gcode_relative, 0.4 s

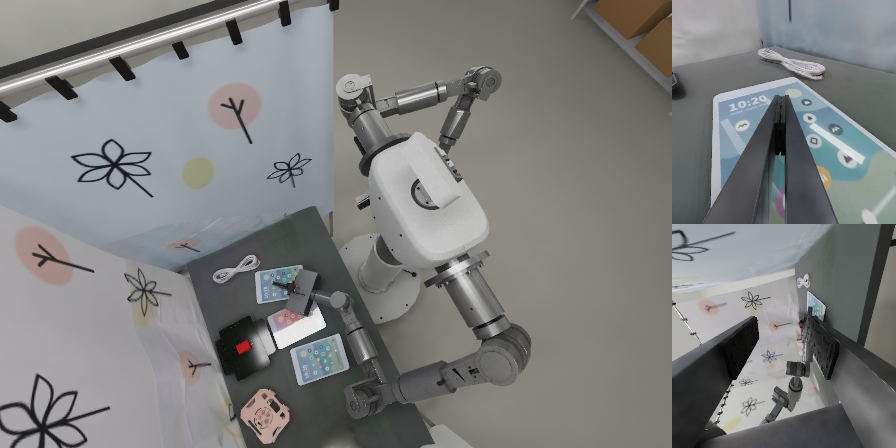R 58 -193 212, 99 8 -14, -15 18 -97, 45. L 479 -85 23, 68 -64 -36, -69 -73 -1, 0. Camera 346 200 1302, -14 -31 -94, -90 43 0

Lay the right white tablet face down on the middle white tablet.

T1 G91 G1 X0.0 Y0.0 Z0.0 A0.0 B0.0 C0.0 S45.0
T2 G91 G1 X-25.3 Y-3.9 Z-1.9 A-0.4 B-0.4 C-2.9 S0.0
